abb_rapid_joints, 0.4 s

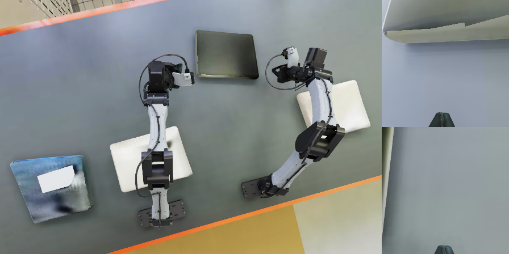R joints -27 133 105 -48 -28 -23, 480 -387 48, 41 32 -86, 6 -95 -32, 0. L joints -12 138 104 -8 32 76, 582 13 73, 50 -65 -57, -77 -4 -64, 0. Camera 338 123 1106, -1 -9 -100, -24 -97 9
T_ROB_R: MoveAbsJ [-27.2,132.5,105.3,-48.5,-27.7,-23.1], vmax, fine, tool0;
T_ROB_R: g_MoveTo 0.0;
T_ROB_L: MoveAbsJ [-12.4,138.4,104.4,-8.1,31.9,76.5], vmax, fine, tool0;
T_ROB_L: g_MoveTo 0.0;

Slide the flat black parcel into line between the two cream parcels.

T_ROB_R: MoveAbsJ [-24.8,139.5,114.7,-52.0,-28.8,-25.3], vmax, fine, tool0;
T_ROB_L: MoveAbsJ [-14.7,145.3,106.3,0.9,30.1,77.2], vmax, fine, tool0;
